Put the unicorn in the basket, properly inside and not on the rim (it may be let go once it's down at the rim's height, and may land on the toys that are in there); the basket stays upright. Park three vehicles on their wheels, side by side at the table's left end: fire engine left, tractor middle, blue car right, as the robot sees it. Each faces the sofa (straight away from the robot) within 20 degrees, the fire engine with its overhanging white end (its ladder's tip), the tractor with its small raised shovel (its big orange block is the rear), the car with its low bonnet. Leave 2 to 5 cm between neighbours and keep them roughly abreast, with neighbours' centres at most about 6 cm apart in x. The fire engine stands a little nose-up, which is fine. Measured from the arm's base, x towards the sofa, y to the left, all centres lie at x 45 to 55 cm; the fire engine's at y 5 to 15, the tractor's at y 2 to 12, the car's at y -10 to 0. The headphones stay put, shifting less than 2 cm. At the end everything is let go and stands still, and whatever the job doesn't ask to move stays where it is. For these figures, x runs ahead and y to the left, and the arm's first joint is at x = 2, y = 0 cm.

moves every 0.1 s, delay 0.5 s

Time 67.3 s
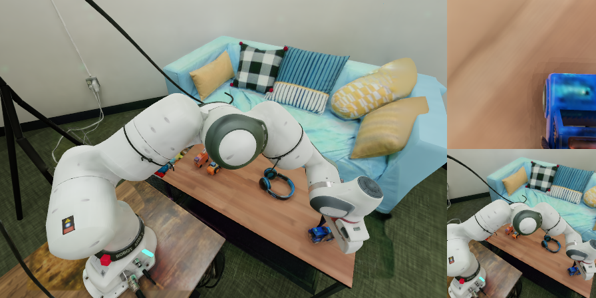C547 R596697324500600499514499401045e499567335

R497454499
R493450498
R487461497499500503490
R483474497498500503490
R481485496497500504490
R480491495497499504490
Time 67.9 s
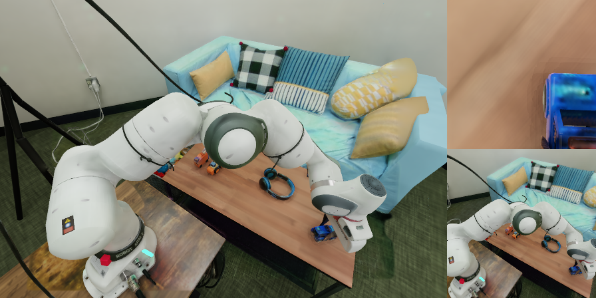C547 R599690325503600501514500401045e498564335

R482492495497499504490
R483491494497499504490
R486491495498500503490
R489492497
R493495499
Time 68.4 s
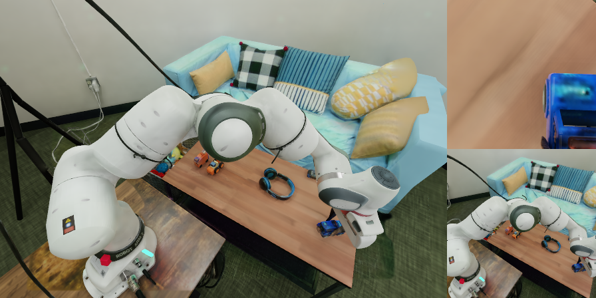C547 R600684326503600502513501401045e497560334

R497498500
hold
R502502500
R502503500
R503502500
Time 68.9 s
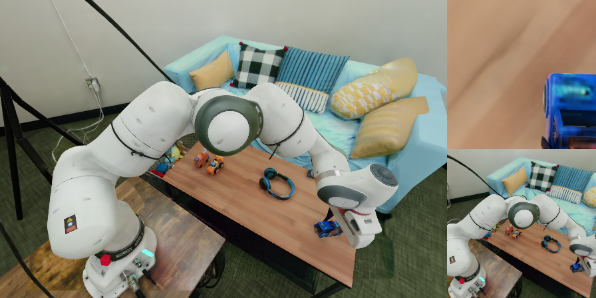C547 R596682324500600499514499401045e495557335

R503502500
R503502500
R503502500
R503502500
R503502500
R503502500
R503502500
R503502500
R503502500
R504501501
R504501501
R503500500
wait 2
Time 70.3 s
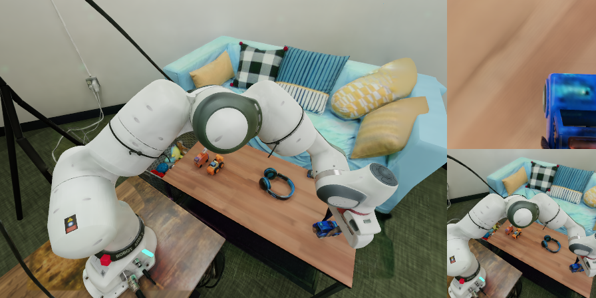C547 R595682324500600499514499401045e495556335

hold
hold
hold
hold
R492499507500498500490
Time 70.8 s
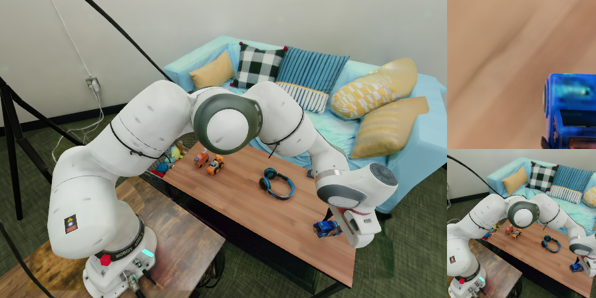C547 R596682324500600499514499401045e495557336

R484497514500497500490
R473495522500494500490
R463492528500492500490
R455489531500490500490
R450486530501488501490
R447485528501488501490
R446486526501488501490
R446487526501488501490
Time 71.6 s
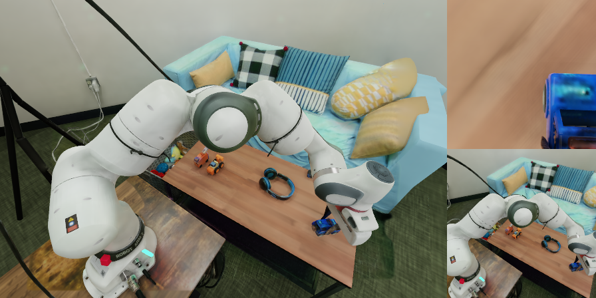C547 R593683328500600499516499401045e493555338

R445488526501488500490
R446488526501488500490
R446488525500487500490
R446488525500487501490
R447489524501488501490
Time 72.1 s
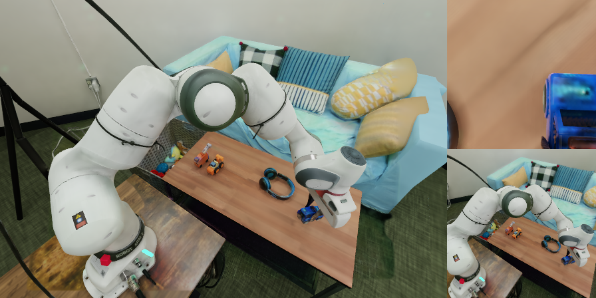C547 R581681340500600499527499404045e486548343

R448489524501488500490
R448490523501488500490
R448490523501488500490
R448490523501487500490e475472493
R449490523501487500490e475473492
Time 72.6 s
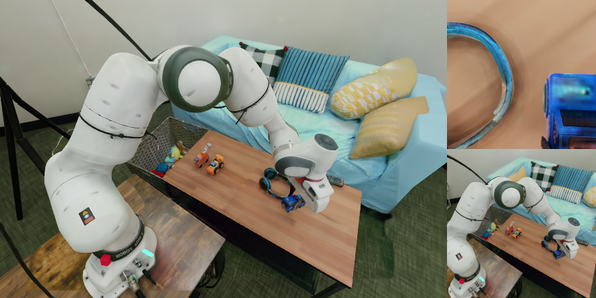C547 R566680352500600498539499408045e478540347

R450490522501488500490
R450490522501489500490
R450491522501489500490
R450492523500489500490
R450492522500490500490
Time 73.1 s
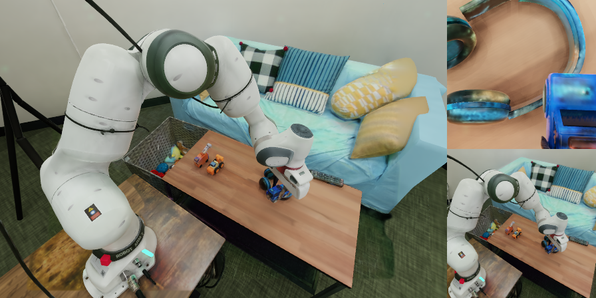C547 R552680364500600499550499414045e471535349

R451493522500490500490
R452493522500490500490
R452494521501491500490
R453494521501491500490
R453495520501491500490
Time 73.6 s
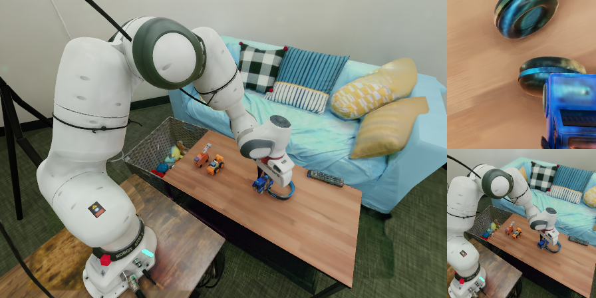C547 R538680375499600499562500421045e465530350

R454496520500490500490
R454498520500490500490
R455500520500491500490
R457505518500491499490
R459509516500491499490
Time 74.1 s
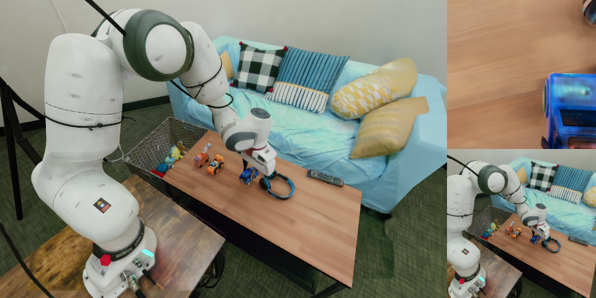C547 R524680386499600500571501429045e459528353

R468519509500492499490
R478526503500494499490
R487526497499496499490
R493526494
R496523495
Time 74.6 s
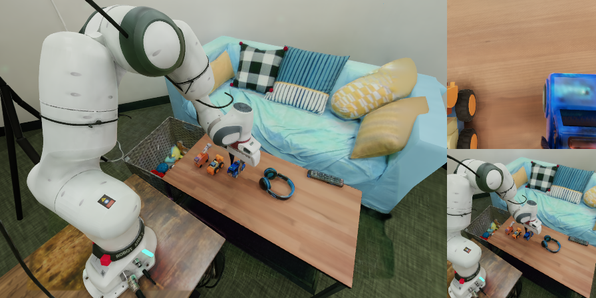C547 R508683398499600500579501439045e455529356

R499519498
R499516499e511510504
R499513500e510508502
R499509499
R500508498
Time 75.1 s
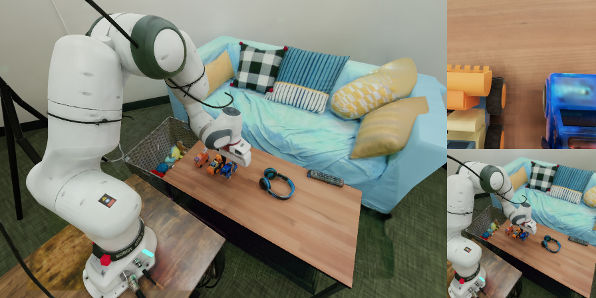C547 R503691398499600499582500442045e455532360

R500508497
R500509497
R499509497
R499506497
R499506497
